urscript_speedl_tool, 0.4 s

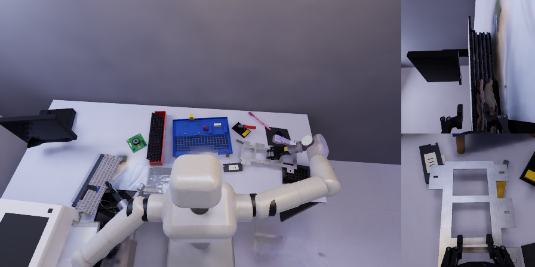R 418 1215 574, -63 76 12, 19 0 98, 38. L -529 1230 388, -68 0 74, 0 100 0, 33. Camera 1288, 0 86 51, 100 0 0

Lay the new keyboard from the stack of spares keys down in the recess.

speedl(in_tool([0.000, 0.000, 0.000, 0.00, 0.00, 0.00]), a=5) # right
rq_move(255) # right
speedl(in_tool([-0.002, 0.002, 0.016, -0.01, -0.02, 0.01]), a=5) # left
rq_move(255) # left
